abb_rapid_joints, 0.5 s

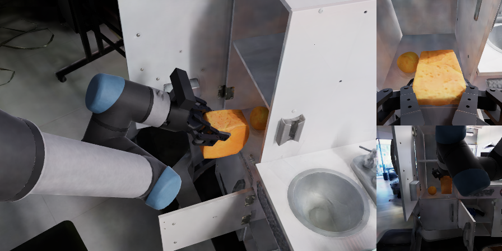R joints -163 -53 105 -193 -119 23, 689 230 139, 80 -26 -54, -33 -94 -3, 47. Camera 303 -251 807, 36 57 -74, 85 -53 0
MoveAbsJ [-162.6,-53.4,105.3,-193.2,-119.2,23.2], vmax, fine, tool0;
g_MoveTo 46.6;

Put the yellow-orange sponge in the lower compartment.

MoveAbsJ [-163.6,-47.8,98.5,-193.6,-120.9,24.3], vmax, fine, tool0;
g_MoveTo 7.6;
